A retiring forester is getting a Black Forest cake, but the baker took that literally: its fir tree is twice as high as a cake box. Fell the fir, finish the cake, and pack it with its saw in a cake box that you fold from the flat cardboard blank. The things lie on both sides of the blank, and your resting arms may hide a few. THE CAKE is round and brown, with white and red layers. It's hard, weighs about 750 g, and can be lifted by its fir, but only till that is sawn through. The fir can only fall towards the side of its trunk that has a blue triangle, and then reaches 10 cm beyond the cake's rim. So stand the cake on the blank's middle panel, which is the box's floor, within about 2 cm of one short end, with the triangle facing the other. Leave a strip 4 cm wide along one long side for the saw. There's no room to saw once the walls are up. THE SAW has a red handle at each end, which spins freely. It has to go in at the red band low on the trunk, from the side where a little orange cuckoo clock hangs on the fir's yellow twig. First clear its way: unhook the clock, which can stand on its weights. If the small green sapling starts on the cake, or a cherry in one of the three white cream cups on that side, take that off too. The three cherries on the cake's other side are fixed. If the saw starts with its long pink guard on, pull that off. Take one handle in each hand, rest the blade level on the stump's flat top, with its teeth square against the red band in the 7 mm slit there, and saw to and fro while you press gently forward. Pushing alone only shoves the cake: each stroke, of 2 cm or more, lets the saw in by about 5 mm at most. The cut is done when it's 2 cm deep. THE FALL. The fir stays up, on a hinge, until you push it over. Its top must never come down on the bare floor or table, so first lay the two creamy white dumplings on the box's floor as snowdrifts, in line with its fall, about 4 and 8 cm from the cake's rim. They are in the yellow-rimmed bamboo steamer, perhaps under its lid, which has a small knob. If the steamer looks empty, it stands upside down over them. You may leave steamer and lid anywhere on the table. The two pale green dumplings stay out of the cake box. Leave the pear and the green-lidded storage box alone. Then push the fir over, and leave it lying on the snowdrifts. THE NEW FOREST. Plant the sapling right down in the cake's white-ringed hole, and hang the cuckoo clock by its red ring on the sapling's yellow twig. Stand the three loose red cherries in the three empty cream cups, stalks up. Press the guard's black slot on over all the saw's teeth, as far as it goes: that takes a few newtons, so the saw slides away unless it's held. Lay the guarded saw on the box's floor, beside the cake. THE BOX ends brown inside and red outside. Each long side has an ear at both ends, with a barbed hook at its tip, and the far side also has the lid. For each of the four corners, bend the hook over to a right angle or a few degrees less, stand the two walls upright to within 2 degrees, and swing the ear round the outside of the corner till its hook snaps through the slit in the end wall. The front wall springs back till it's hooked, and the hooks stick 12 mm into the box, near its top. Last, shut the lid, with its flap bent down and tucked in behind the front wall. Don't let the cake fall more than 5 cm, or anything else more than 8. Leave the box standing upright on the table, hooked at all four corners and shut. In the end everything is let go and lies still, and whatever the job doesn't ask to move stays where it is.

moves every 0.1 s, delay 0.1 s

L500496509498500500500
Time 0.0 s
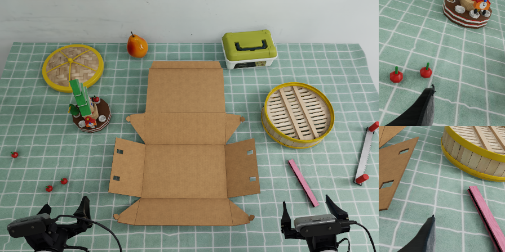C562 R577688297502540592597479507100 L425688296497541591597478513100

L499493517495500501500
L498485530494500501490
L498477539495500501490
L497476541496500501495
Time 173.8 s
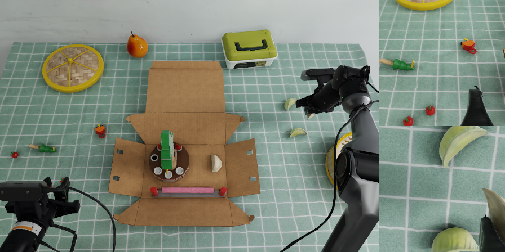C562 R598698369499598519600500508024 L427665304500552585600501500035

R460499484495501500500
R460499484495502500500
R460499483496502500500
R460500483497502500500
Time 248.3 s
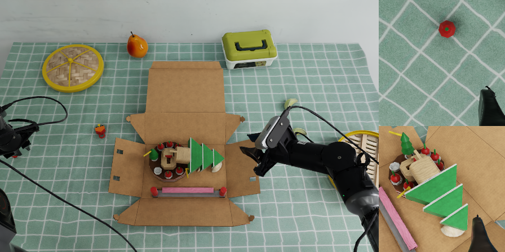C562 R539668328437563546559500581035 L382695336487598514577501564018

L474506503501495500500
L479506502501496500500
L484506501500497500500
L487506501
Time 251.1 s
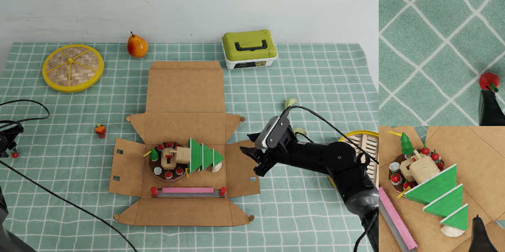C562 R539668328437563546559500581035 L368705339486598515571500571018

L499511500
L499511500
L499511500
L500508500
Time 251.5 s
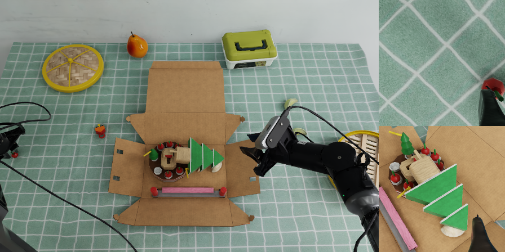C562 R539668328437563546559500581035 L367708339486598515571500570018

L501505499
L501503499
L501503499
L501502499
L501502499
L501502499
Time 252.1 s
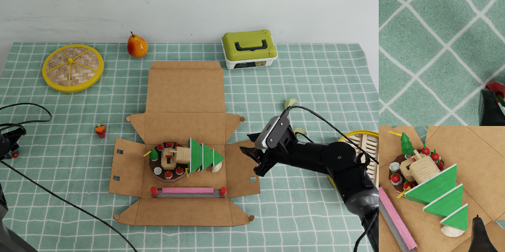C562 R539668328437563546559500581035 L367709339486598515571500570018

hold
hold
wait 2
L500500500501500500495
L500500500500500500495
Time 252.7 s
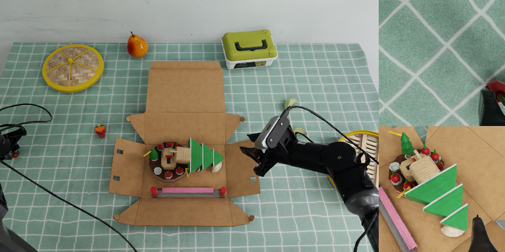C562 R539668328437563546559500581035 L367710339486598515571500570017

L500500500500500500493
L500499500500500500494
L500499500500500500495
L500499500500500500495
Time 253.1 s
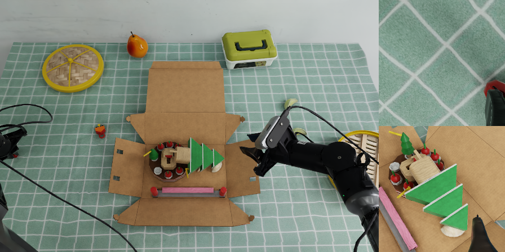C562 R539668328437563546559500581035 L367710339486598515571499570006

L500499500500500500495
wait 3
L500493500500500500506
L500487500
L500477500
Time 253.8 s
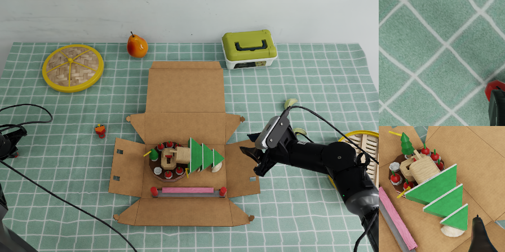C562 R539668328437563546559500581035 L367710339486598515571499570003

L500468499
L500469499
L500474499
L501484499
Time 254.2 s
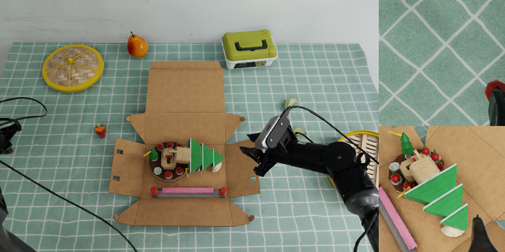C562 R539668328437563546559500581035 L367702339486598515571499570003

L501490499
L500494499
L500494499
L500494500
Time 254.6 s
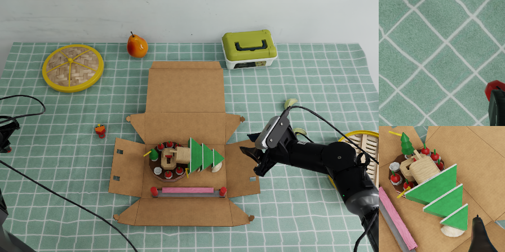C562 R539668328437563546559500581035 L367700339486598514571500570003

L500495500
L500496500
L500497500
hold
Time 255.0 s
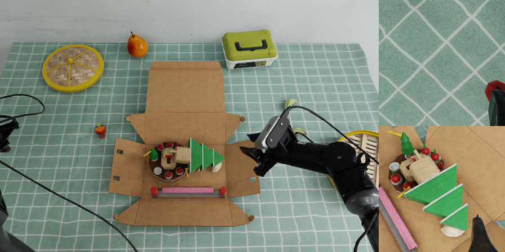C562 R539668328437563546559500581035 L367699339486598515571499570003

hold
hold
hold
L510498500500502499500
L519496500499503499500
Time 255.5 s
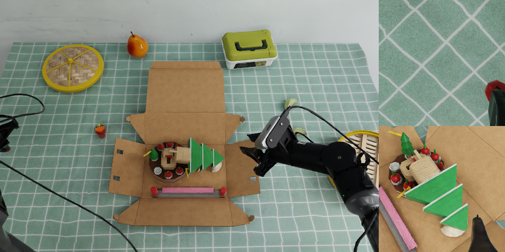C562 R539668328437563546559500581035 L367699339486598515571499570003

L529494499498505498500
L536495498497506497500
L541495496497506497500
L544494494497506497500
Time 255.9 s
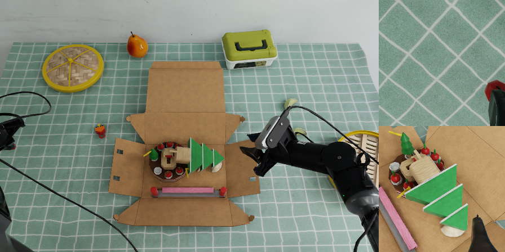C562 R539668328437563546559500581035 L375695339488598515575499566003

L544495494497506497500
L544495494497506497500
L545495494497506497500
L547495493497506497500
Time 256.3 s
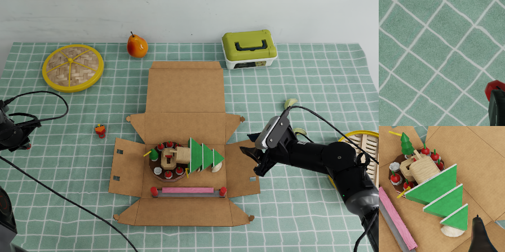C562 R539668328437563546559500581035 L388692338491599514580499560003

L534498494498504498500
L534498494498504498500
L538498494498505498500
L544496493498506498500
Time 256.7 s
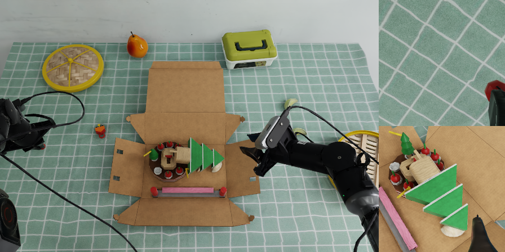C562 R539668328437563546559500581035 L400689337493599514584498555003

L533499493498504498500
L533499493499504499500
L537499493499505499500
L544497493499506498500
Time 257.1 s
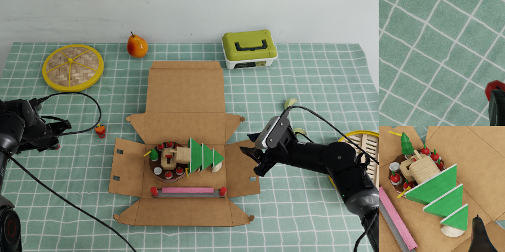C562 R539668328437563546559500581035 L411686335495599515587497550003

L532499494499505499500
L531499493499505499500
L536499492499506499500
L543498491499507498500
